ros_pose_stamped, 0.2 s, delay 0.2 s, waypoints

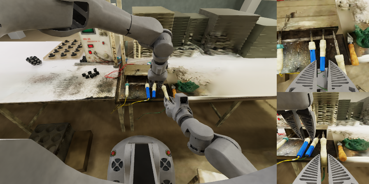R 258 -160 56, 92 7 -37, 8 -100 1, 21. L 338 -88 91, 37 -4 -93, -11 -99 0, 34. Camera -225 23 544, 75 0 -67, -1 -100 0
right_pose: {position: {x: 0.2578, y: -0.1603, z: 0.0560}, orientation: {x: -0.828, y: -0.034, z: -0.559, w: 0.019}}
right_gripper: {position: 0.0207}
left_pose: {position: {x: 0.3383, y: -0.0884, z: 0.0910}, orientation: {x: 0.980, y: -0.054, z: 0.189, w: 0.011}}
left_gripper: {position: 0.0343}

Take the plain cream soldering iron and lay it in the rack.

right_pose: {position: {x: 0.2569, y: -0.1623, z: 0.0562}, orientation: {x: -0.828, y: -0.031, z: -0.560, w: 0.021}}
right_gripper: {position: 0.0000}
left_pose: {position: {x: 0.3404, y: -0.0881, z: 0.0910}, orientation: {x: 0.980, y: -0.055, z: 0.189, w: 0.011}}
left_gripper: {position: 0.0361}
